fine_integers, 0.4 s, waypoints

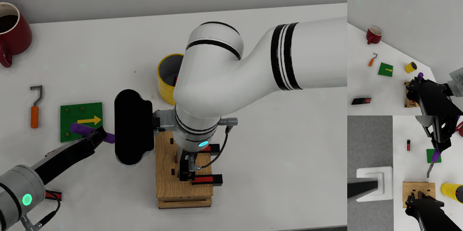R 306 0 102, 0 6 -100, 100 -5 0, 29. L 334 133 191, 63 -54 -57, -5 -75 66, 14. Camera 101 35 795, 39 -4 -92, -9 -100 0
30611,6,10242,-22474,-21334,-664,2924,33406,13343,19149,22881,2530,8284,1359

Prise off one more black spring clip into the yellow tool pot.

30784,-282,11734,-22518,-21302,-668,2958,33414,13352,19141,22886,2518,8287,0
